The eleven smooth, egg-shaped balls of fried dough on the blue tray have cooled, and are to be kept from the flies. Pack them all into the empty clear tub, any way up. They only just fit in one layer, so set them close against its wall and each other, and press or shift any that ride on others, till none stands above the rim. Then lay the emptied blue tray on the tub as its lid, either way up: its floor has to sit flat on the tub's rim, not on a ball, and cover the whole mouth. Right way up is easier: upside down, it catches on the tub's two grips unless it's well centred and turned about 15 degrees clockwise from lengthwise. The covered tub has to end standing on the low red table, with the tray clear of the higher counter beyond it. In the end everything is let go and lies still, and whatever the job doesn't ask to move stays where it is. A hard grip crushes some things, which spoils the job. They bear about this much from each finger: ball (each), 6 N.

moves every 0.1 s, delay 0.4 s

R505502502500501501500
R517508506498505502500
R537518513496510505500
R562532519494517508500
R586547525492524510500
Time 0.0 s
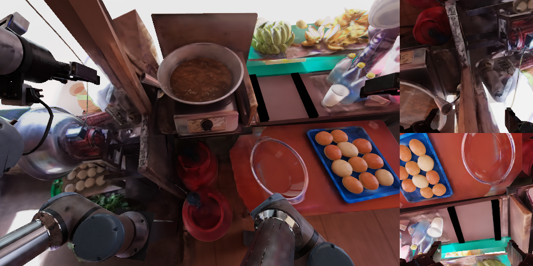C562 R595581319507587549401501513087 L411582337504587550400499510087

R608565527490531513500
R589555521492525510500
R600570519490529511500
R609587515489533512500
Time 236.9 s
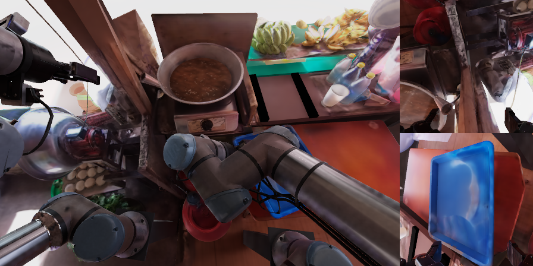C562 R525643303557579524427562471087 L411582337504587550400499510087

done
